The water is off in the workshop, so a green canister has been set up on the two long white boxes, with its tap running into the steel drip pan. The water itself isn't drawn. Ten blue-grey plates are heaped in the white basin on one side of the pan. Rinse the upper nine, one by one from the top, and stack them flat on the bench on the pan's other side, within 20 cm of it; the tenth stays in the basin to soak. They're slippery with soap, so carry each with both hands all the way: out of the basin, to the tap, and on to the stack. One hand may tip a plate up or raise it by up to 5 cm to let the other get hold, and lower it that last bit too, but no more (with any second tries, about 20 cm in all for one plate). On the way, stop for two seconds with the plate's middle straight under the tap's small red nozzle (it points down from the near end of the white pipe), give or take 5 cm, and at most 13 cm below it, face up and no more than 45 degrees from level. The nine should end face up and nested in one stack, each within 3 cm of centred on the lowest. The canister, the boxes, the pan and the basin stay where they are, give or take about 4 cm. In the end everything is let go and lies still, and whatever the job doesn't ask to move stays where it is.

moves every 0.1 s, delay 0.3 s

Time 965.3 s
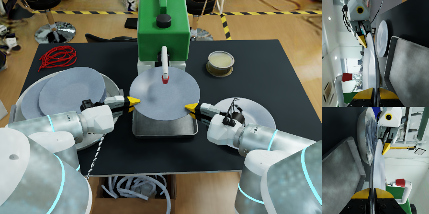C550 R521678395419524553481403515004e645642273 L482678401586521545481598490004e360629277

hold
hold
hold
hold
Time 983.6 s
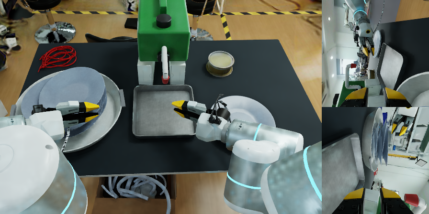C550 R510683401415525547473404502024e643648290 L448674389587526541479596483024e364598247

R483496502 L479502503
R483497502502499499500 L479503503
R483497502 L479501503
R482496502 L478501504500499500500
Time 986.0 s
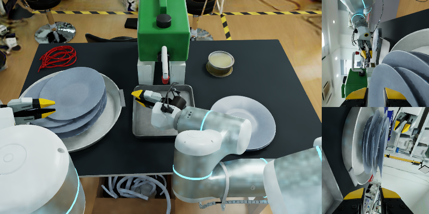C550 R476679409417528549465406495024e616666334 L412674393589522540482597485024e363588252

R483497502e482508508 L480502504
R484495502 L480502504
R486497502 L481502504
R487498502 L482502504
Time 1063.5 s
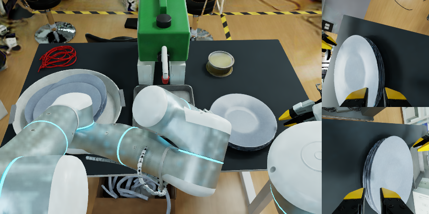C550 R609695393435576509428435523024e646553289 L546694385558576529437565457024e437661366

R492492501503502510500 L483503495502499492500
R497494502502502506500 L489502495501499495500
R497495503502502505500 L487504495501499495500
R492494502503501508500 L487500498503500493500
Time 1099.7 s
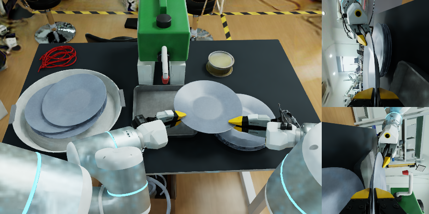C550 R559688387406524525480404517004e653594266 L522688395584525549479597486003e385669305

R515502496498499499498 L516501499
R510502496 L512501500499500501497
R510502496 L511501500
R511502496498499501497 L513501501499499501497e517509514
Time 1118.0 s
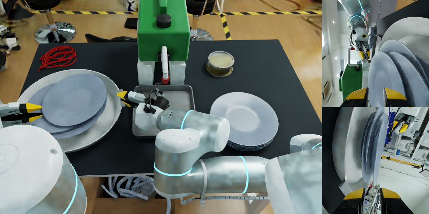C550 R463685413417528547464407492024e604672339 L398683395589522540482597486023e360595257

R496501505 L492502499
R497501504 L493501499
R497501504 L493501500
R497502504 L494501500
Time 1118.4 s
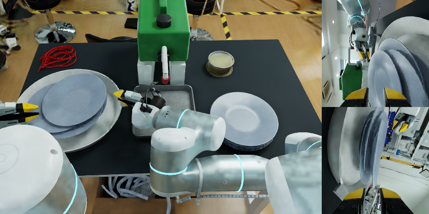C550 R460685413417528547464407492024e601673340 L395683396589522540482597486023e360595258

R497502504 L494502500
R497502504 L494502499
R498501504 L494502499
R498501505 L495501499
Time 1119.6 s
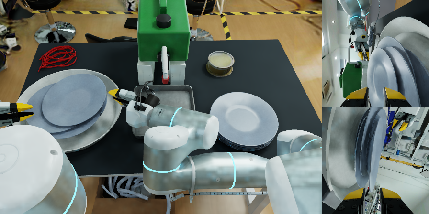C550 R455685415417528547464407492024e597674343 L390683396589523540482597486023e359595260

R501501503
R502501503
R502501503
R502501502
R502501502
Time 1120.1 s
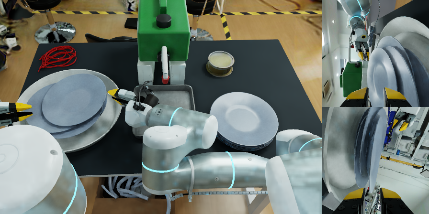C550 R455685415417528547464407492024e596674343 L389683396589522540482597486023e359595260

R502501503
R502501503
R502501503
R502501503
R502501502
R501501502
R501500502
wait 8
R495502503
R491504505
R489504505
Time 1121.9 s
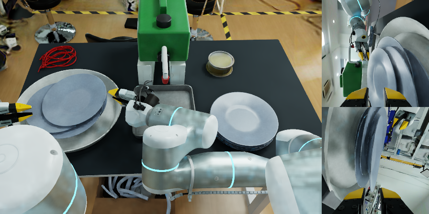C550 R455685415417528548464407493024e596674343 L389683396589522541482597486023e359595260

R489504504
R490504503
R491503503
R492504502
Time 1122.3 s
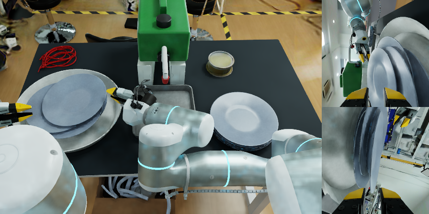C550 R453686418417528548464407494024e593675344 L389683396589522541482597486023e359595260

R492503502
R492502501
R493502501
R494502501
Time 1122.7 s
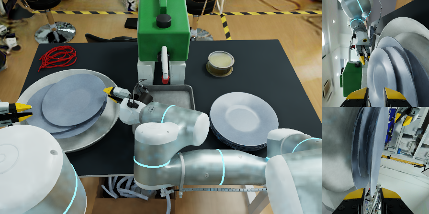C550 R450687419417528548464407494024e590675345 L389683396589522541482597486023e359595260

R494503501
R494502501
R494502500
R494502500
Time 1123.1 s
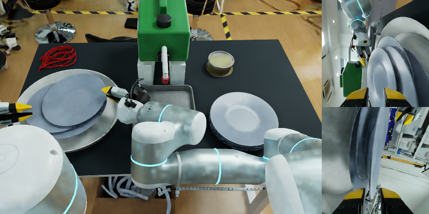C550 R448688421417528548464407494024e588676346 L389683396589522541482597486023e359595260

R494502500
R496501500
R496501500
R495502500
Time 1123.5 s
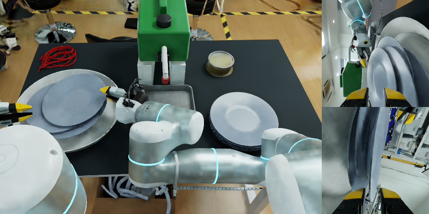C550 R446688421417528548464407494024e586676346 L389683396589522541482597486023e359595260

R494502501
R494502501
R495501500
R497501499
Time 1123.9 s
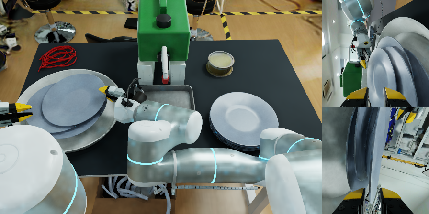C550 R445689422417528548464407494024e585676346 L389683396589522541482597486023e359595260

R498501498
R498501498
R498500498
R498500498
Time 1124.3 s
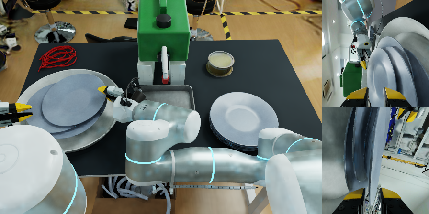C550 R444689423417528548464407494024e584677347 L389683396589522541482597486023e359595260

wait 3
R499500499501500500477 L500500500500500500505
R499499499501500500476 L500500500500500500505
R500500500500500500489
hold
R502496500496501508500 L503500501
R503492500493501515500 L507501503
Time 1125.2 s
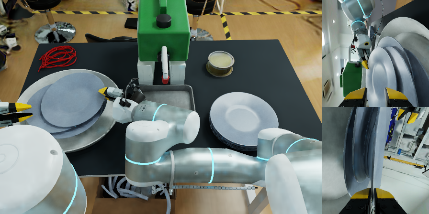C550 R443689422417528548464407493004e584677346 L389683396589522541482597486028e359595260

R506496501494502512497 L510501503
R505499501497501505497 L512500503
R502497501 L513500504
R501496501 L512501504
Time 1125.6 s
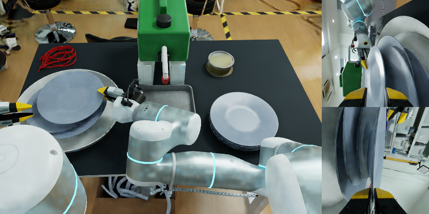C550 R443688422414522547475403498004e585680340 L390684396588522541482597486028e359595260

R500495501 L512501504
R500495501 L511501504
R500495501 L510501504
R500495501 L509501504
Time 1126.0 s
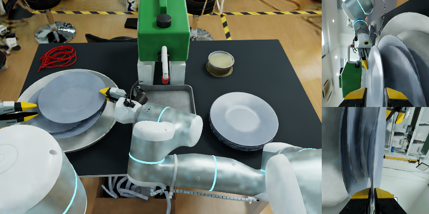C550 R444689422414521547477403500004e586682337 L394684398588522541482597486028e359596260

R500495501 L508501504
R499496500 L509500503
R499496499 L510500503
R499497499 L511500503
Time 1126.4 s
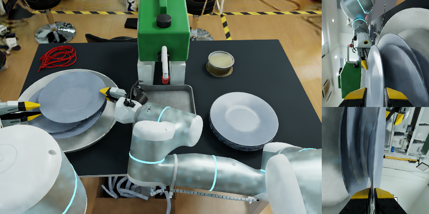C550 R444689422414521547477403500004e586682337 L396685399588522541482597486028e359596260

R498497498 L512499503
R498497498 L513499503
R498497497 L514499503
R497497497 L515498503
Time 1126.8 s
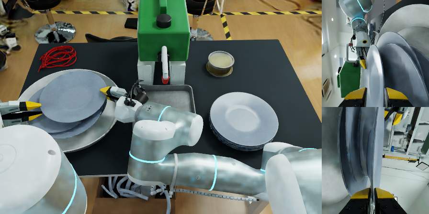C550 R445688423414520547477403500005e586682337 L396686399588523542482597485028e359597261

R497497497 L515498502
R496497496 L516498502
R496497496 L517498503
R496497496 L518497503501503498500
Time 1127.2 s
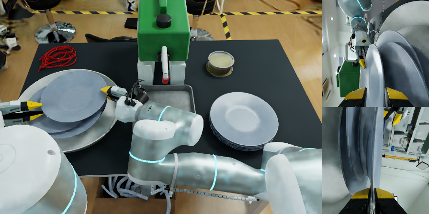C550 R445688423414521548477403500005e586682337 L396686400587523543481597485028e359597261

R495497496 L519497503501503498500
R495498495 L518497502501503498500
R494498494 L517496502501503498500
R494498494 L517495501501503499500
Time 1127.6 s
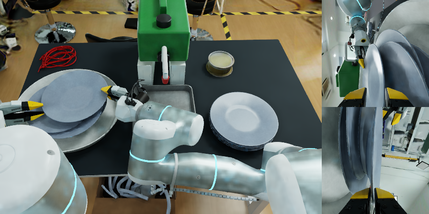C550 R446688424415521548477403500005e586682337 L397687401587524543481597485029e359598261

R494498494 L517495501501503499500
R494498494 L517495501501503498500
R494498494 L517495501501503498500
R494498494 L516495501501503498500
R494498494 L516495501501503498500
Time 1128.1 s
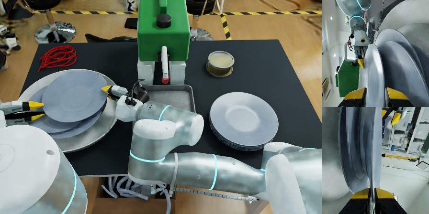C550 R446688424415521548476403500005e586682337 L397687401587524543481597485029e359598261

R494498494 L517495501501503498500
R494498494 L517495501501503498500
R494498494 L516495501501503498500
R494498494 L516495501501503498500
R494498494 L517495501501503498500
R494498494 L514495500501503498500
R494498494 L511495500501503498500
R494498494 L509496500
R494498494 L507497500
R494498494 L506497500
R495498494 L504497500
R495498494 L503498500
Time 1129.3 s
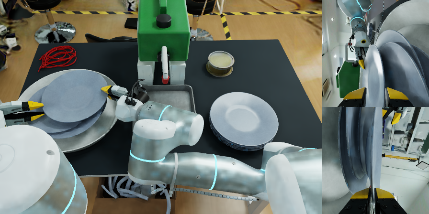C550 R446688424415520548477403500005e586682337 L397687400588523542482597485029e359598262

R495498495 L502498500
R496499495 L501498500
R496499496 L501499500
R497499496 L500499501
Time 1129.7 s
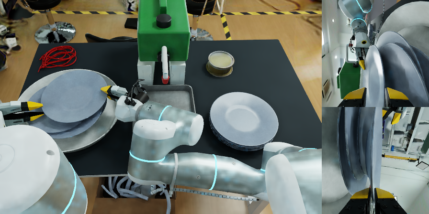C550 R445688424415520548477403500005e586682337 L397687400588522541482597486029e359598262

R497499496 L499499501
R497499496 L498499500
R497499497 L497500500
R498499497 L496500500
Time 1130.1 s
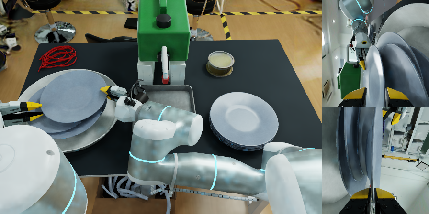C550 R445688423414520547477403500005e586682337 L396687400589522540483597486029e359598262

R498499498 L496500500
L498500501
hold
hold
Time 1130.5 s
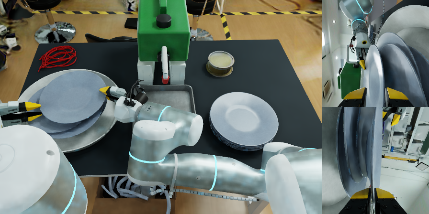C550 R444688422414520547477403500005e586682337 L395686399589521540483598486029e359598262

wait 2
R500496500 L501498498501500500500
R500492500 L502497495502500500500
R501490500 L503497493503500500500
R501493500 L502498494
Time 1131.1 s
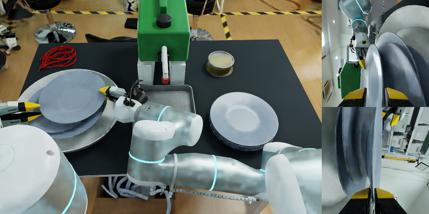C550 R444687422414520547477403500005e586682338 L395687399589522540483598486029e359598262

R501498500 L504500498
L506501501
L507501502
L507501502
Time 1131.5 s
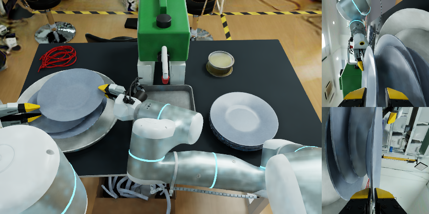C550 R444684422414519547478402500005e586681339 L395686398589521541482598489029e359598260

L506501502
L506500502
L506500502
L506500502
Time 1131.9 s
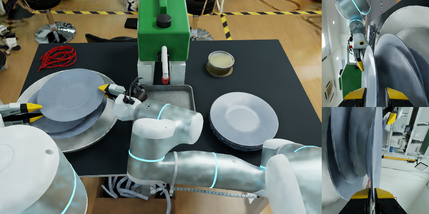C550 R444684422414520547478403500005e586681339 L397686398589520541483598489029e359599260

L506500502
L506500502
L506501502
L506501502
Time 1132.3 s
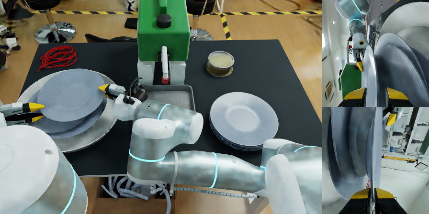C550 R444685422414520547478403500005e586680339 L399687399589520541483598489029e359599261

L506500502
L505500502
L505500502
L505500502
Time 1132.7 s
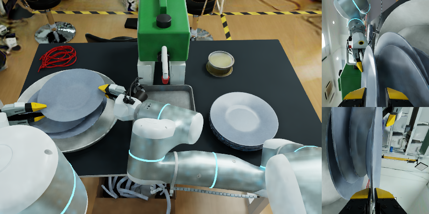C550 R444685422414520547478403500005e586680339 L400687399589520541483598489029e359600261

L504500502
L502500501
hold
hold
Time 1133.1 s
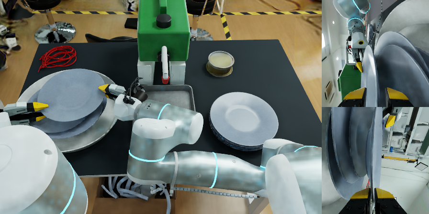C550 R444685422414520547478403500005e586680339 L402687400589520541483598489029e359600261

hold
L501499501500500500471
R500499500 L501499501500500500471
L501499501500500500484
L501499500
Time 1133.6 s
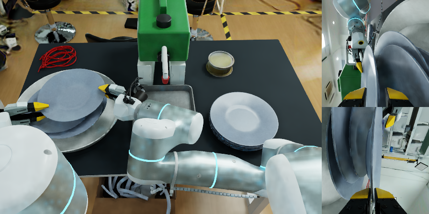C550 R444685422414520547478403500005e586680339 L402687400589520541483598489022e359600261

R505498499 L506499499
R511498499 L512498499
R515498499500500501497 L516498498499500501497
R515498498 L516498498
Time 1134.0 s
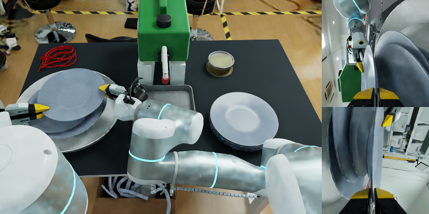C550 R445685422414520547477403500005e587680339 L402687400589520541483598489003e359600261

R514498497499500502497 L516498497
R514498498 L516498497
R514498498 L516499496499500500497
R514498498 L516499496
